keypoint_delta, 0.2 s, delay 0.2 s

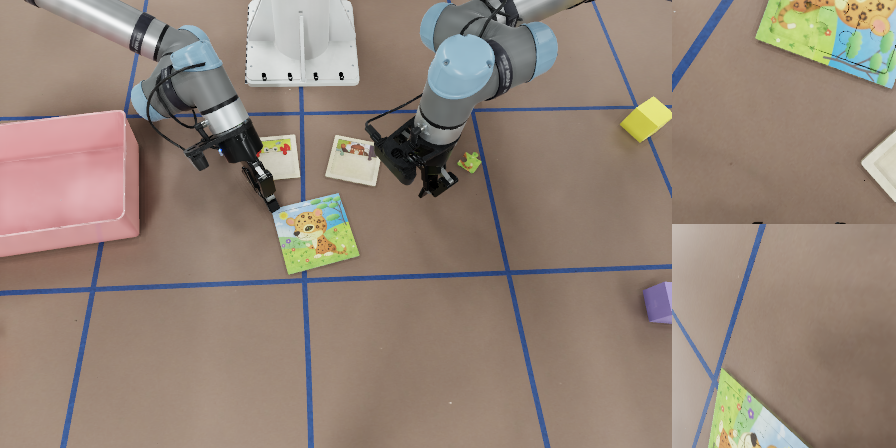R -95 798 401, 41 71 -58, -41 71 58, 0. L 182 731 423, 0 100 0, -60 0 80, 52. Camera 815, 4 91 41, 100 -4 0

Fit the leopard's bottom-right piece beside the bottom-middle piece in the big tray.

R500500500498503503502497498 L627557592491500485508500514
